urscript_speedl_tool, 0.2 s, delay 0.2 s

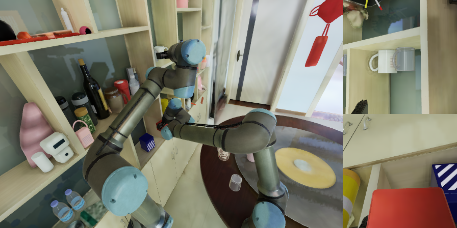R -126 687 881, -38 85 37, -70 0 -71, 69. L -26 148 786, -30 17 94, -95 0 -31, 87. Camera 977, -5 55 84, 100 9 0

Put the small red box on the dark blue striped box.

speedl(in_tool([-0.068, 0.159, 0.124, -0.05, 0.01, -0.09]), a=5) # right
rq_move(173) # right
speedl(in_tool([0.000, 0.000, 0.000, 0.00, 0.00, 0.00]), a=5) # left
rq_move(0) # left
